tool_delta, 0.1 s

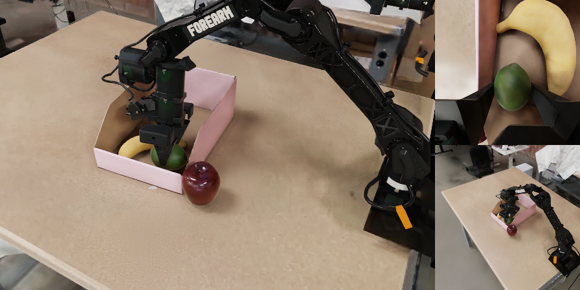R -87 567 654, -5 97 -24, 20 25 95, 57. Camera 610, 2 64 77, 100 -3 0

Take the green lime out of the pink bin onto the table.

R496495436501504510481
